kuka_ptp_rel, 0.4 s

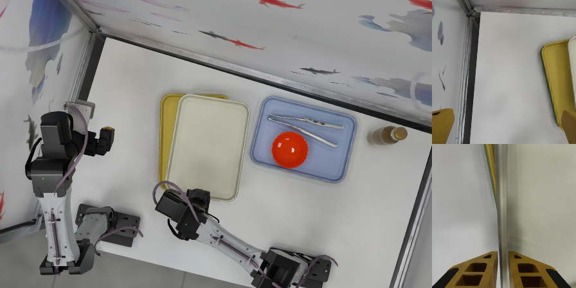R joints 74 111 88 -65 15 -19, 141 38 102, 26 -3 -97, 96 7 26, 8. L joints 14 76 97 -83 7 12, 275 355 321, 49 0 -87, 0 -100 0, 94. Camera 255 1 1543, 4 2 -100, 22 -98 -1

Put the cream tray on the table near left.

R: PTP_REL {A1 -2.69, A2 0.74, A3 1.04, A4 -10.32, A5 -0.57, A6 29.14}
R: GRIP(0.0)
